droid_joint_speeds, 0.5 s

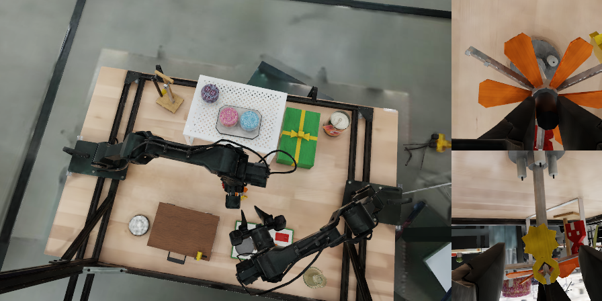R joints 37 125 92 -69 61 -69, -106 -69 125, 76 44 -48, -46 88 10, 42. L joints -2 130 128 -80 -1 -7, -25 -11 158, -1 -14 -99, -100 -9 3, 11. Camera -198 -5 1147, 27 4 -96, 16 -99 0

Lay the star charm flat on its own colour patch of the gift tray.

[-0.02, -0.05, -0.14, 0.24, 0.12, -0.35, 0.47, 0.00, 0.00, 0.00, 0.00, 0.00, 0.00, 1.00]
